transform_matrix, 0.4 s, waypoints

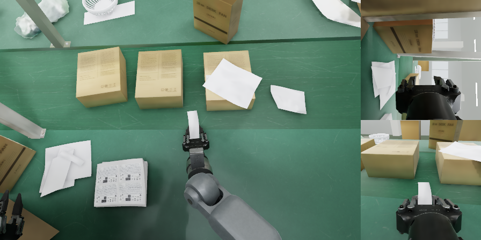R 487 -167 9, 86 9 -51, 10 -99 0, 37. L 210 346 181, 98 17 -10, 10 2 99, 49. Camera 152 -200 872, 39 9 -92, 3 -100 -9
right matrix: 0.505 0.104 0.857 0.487 0.054 -0.995 0.089 -0.167 0.862 0.001 -0.508 0.009; gripper: 0.037
left matrix: -0.176 0.101 0.979 0.210 0.984 0.024 0.175 0.346 -0.006 0.995 -0.103 0.181; gripper: 0.049

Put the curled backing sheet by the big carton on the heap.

right matrix: 0.506 0.104 0.856 0.475 0.054 -0.995 0.089 -0.167 0.861 0.001 -0.509 0.050; gripper: 0.030
left matrix: -0.177 0.102 0.979 0.210 0.984 0.024 0.175 0.346 -0.006 0.995 -0.105 0.181; gripper: 0.050
